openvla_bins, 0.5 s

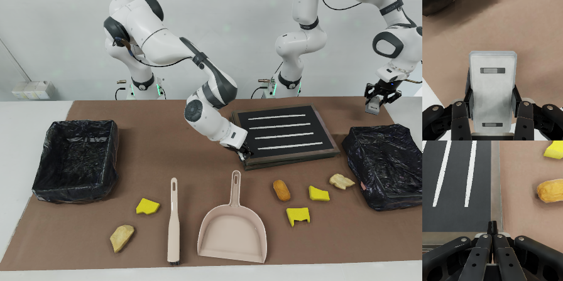R 152 51 955, 61 40 68, 14 79 -59, 1. L 746 -169 1124, -1 60 80, -92 -32 23, 49. Camera 889, 0 -60 -80

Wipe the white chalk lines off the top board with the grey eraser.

128 128 128 128 128 128 0 86 131 125 129 84 72 24
